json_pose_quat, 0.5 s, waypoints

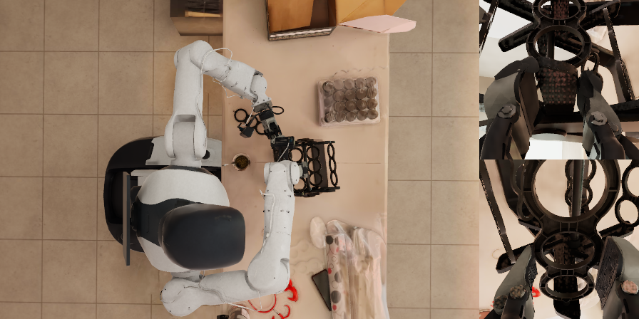R 370 147 307, 28 5 -96, 95 10 29, 53. L 306 236 211, 36 -93 -8, -26 -2 -97, 30. Camera 199 180 2010, -2 0 -100, 100 1 -2
{"right": {"position": [0.370, 0.147, 0.307], "rotation": [0.090, 0.661, 0.736, 0.114], "gripper": 0.053}, "left": {"position": [0.306, 0.236, 0.211], "rotation": [0.040, -0.223, 0.699, -0.678], "gripper": 0.030}}

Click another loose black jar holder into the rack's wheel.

{"right": {"position": [0.370, 0.146, 0.306], "rotation": [0.087, 0.662, 0.736, 0.112], "gripper": 0.068}, "left": {"position": [0.305, 0.235, 0.211], "rotation": [0.040, -0.223, 0.699, -0.679], "gripper": 0.020}}
